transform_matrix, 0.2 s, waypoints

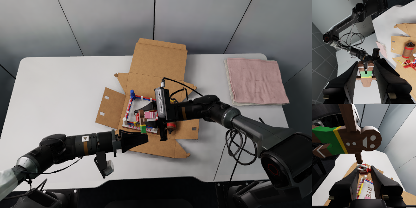R 246 26 221, 1 94 -33, 94 10 31, 31. L 163 19 274, 13 -98 -12, 37 16 -91, 41. Camera 6 3 859, 41 -5 -91, -4 -100 3
right matrix: -0.329 0.944 0.011 0.246 0.316 0.099 0.943 0.026 0.890 0.314 -0.331 0.221; gripper: 0.031
left matrix: -0.919 0.372 0.132 0.163 -0.076 0.161 -0.984 0.019 -0.387 -0.914 -0.119 0.274; gripper: 0.041

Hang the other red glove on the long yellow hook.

right matrix: -0.319 0.948 0.007 0.248 0.323 0.102 0.941 0.025 0.891 0.302 -0.339 0.214; gripper: 0.020
left matrix: -0.922 0.360 0.144 0.165 -0.084 0.177 -0.981 0.020 -0.378 -0.916 -0.133 0.271; gripper: 0.027
